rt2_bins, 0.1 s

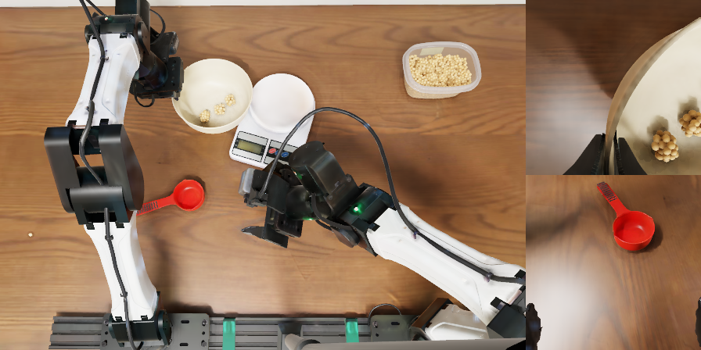R 218 67 144, 12 75 -65, 99 -16 0, 89. L 472 236 99, 13 -22 -97, -3 -97 22, 4. Camera 22 43 905, 32 1 -95, 1 -100 -1

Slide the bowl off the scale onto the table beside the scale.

0 128 128 128 128 128 128 1 127 139 126 128 127 128 255
